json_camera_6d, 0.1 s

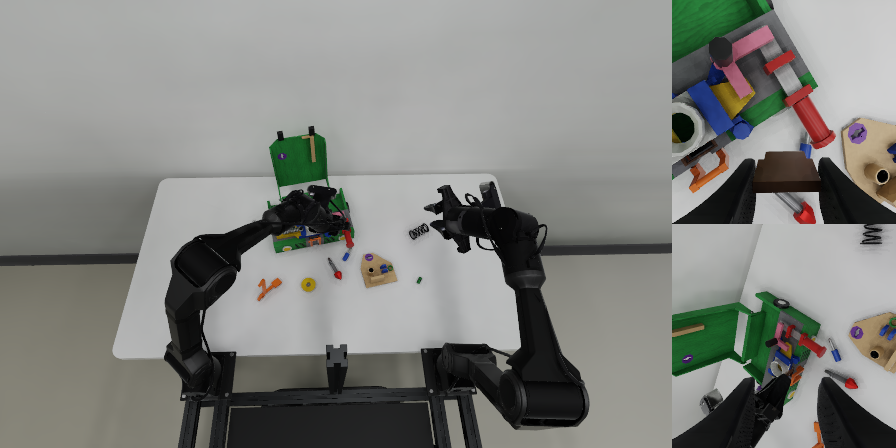R 219 -18 783, -36 -11 93, 37 90 25, 33. L -13 11 978, 29 23 93, 93 17 -33, 31. Camera 991, 1 -50 -87
{"right": {"position": [0.219, -0.018, 0.783], "rotation": [0.858, -0.427, 0.284, 0.365, 0.898, 0.246], "gripper": 0.033}, "left": {"position": [-0.013, 0.011, 0.978], "rotation": [0.234, -0.958, 0.166, 0.929, 0.170, -0.328], "gripper": 0.031}}

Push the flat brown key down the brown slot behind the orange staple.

{"right": {"position": [0.218, -0.017, 0.782], "rotation": [0.857, -0.429, 0.286, 0.366, 0.897, 0.249], "gripper": 0.034}, "left": {"position": [-0.041, 0.006, 0.988], "rotation": [0.013, -0.949, 0.314, 0.993, -0.026, -0.118], "gripper": 0.000}}
